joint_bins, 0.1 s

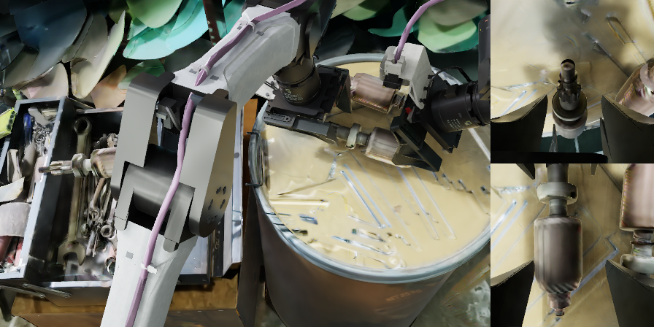R joints -4 117 77 -32 -42 -66, 428 -149 43, 28 66 -70, 93 -37 3, 72. L joints -22 143 123 -60 10 -91, 458 -49 38, 10 -22 -97, 92 -35 17, 57. Camera -1 7 697, 51 11 -86, 5 -99 -9

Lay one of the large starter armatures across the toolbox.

128 128 128 128 128 128 210 128 128 128 128 128 128 164
